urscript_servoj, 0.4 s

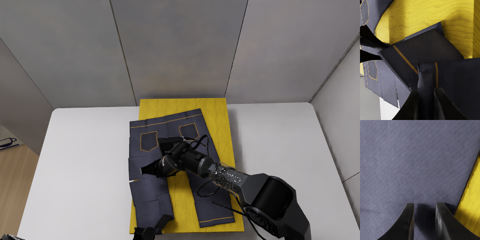R joints 50 120 -90 4 45 35, 301 76 105, 15 31 -94, 24 -93 -27, 16. L joints -116 84 -24 63 68 -61, 98 96 151, 79 -26 -56, -58 1 -82, 11. Camera -12 15 941, 53 -1 -85, -2 -100 0
servoj([0.8713, 2.1019, -1.5791, 0.0696, 0.7908, 0.6044]) # right
rq_move(214) # right
servoj([-2.0279, 1.4596, -0.4269, 1.0982, 1.1836, -1.0655]) # left
rq_move(226) # left

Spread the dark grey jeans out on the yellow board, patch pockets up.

servoj([0.8099, 2.1549, -1.6741, 0.0713, 0.8425, 0.5520]) # right
rq_move(215) # right
servoj([-1.9730, 1.4680, -0.4015, 1.1880, 1.1919, -1.0921]) # left
rq_move(255) # left
